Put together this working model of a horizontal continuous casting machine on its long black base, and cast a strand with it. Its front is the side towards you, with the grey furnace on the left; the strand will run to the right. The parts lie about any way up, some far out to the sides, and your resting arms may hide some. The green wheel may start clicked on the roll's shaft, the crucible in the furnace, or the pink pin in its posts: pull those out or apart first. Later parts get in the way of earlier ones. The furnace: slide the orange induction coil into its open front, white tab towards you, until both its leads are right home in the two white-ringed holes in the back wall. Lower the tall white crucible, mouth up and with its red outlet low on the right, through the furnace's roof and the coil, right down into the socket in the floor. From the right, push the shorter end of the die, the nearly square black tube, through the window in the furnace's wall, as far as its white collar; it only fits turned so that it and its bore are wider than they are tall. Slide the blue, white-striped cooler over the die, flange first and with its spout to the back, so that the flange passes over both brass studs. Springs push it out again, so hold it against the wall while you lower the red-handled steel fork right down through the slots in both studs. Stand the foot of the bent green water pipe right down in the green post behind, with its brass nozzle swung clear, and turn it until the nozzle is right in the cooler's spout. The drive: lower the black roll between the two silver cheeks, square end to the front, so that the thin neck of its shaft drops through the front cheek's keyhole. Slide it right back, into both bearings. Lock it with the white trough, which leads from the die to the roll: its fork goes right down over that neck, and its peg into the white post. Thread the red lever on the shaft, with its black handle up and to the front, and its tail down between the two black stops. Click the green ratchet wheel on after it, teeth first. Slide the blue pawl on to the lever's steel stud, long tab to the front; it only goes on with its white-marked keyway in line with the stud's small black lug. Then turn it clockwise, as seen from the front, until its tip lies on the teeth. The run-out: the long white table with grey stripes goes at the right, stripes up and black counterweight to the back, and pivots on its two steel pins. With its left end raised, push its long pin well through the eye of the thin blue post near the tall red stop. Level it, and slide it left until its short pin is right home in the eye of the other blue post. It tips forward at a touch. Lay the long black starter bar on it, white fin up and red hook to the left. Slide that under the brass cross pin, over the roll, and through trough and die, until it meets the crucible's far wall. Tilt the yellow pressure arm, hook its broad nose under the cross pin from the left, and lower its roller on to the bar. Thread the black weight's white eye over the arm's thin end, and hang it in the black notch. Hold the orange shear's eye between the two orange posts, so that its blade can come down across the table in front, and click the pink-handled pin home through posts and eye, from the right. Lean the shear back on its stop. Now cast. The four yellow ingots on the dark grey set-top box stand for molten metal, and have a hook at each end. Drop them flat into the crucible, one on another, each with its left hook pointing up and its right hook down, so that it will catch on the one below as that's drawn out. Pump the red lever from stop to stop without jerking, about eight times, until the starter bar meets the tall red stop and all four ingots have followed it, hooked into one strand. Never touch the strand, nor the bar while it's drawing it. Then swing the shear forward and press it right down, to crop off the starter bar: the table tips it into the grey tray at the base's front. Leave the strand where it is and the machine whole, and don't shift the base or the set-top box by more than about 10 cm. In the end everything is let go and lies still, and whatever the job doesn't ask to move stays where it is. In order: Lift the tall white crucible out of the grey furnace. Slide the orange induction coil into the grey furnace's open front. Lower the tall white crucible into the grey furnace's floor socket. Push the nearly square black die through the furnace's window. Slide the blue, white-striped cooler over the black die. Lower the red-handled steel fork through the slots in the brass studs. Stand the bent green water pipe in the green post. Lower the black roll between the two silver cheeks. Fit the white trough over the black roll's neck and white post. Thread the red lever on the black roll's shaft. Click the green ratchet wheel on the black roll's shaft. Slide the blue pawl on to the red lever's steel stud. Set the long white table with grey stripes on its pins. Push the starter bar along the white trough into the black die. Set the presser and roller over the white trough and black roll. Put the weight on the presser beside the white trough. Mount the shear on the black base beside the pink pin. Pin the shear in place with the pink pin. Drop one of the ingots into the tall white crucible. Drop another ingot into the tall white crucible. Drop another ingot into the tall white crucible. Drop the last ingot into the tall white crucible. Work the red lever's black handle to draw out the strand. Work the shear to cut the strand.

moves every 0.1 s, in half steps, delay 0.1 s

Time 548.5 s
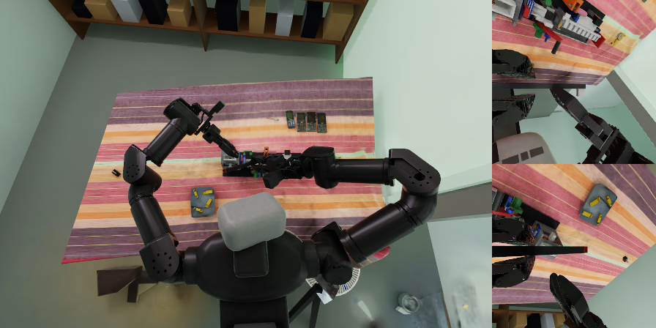C572 R499749330432568528471440575016e610655284 L487743336573543446499422437022e410696301

L492498506
L490498507
L490498507
L493498508e500480503
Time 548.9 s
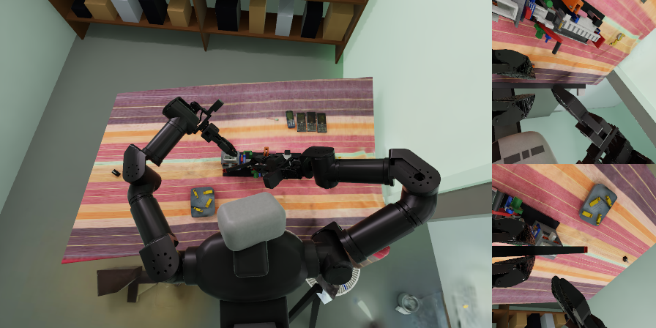C572 R499749330432568528471440575016e610655284 L485742337573543446499422437022e410695301

L496500505e500482503
L495504504
hold
hold
